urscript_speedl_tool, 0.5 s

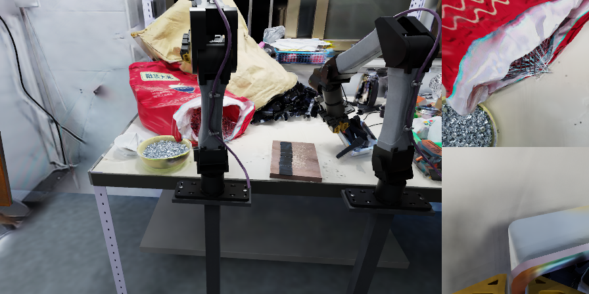R 414 448 973, 38 89 25, 91 -41 10, 6. L -42 208 960, 3 89 46, 100 1 -8, 93. Camera 521, 0 47 88, 100 0 0

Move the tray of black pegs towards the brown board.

speedl(in_tool([0.001, 0.001, -0.002, 0.00, 0.00, 0.00]), a=5) # right
rq_move(253) # right
speedl(in_tool([0.000, 0.000, 0.000, 0.00, 0.00, 0.00]), a=5) # left
rq_move(0) # left
